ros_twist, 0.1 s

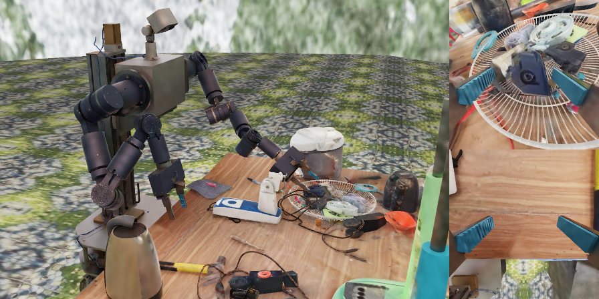R 307 -436 99, 28 -2 -96, 1 -100 2, 92. L 683 24 63, 83 -11 -54, -26 -94 -22, 83. Camera 950 -1740 846, -32 88 -34, 94 34 0

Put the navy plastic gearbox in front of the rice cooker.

right_twist: {linear: {x: 0.000, y: 0.000, z: 0.000}, angular: {x: 0.00, y: 0.00, z: 0.00}}
right_gripper: {position: 0.092}
left_twist: {linear: {x: -0.004, y: 0.001, z: -0.040}, angular: {x: 0.00, y: 0.00, z: 0.00}}
left_gripper: {position: 0.083}
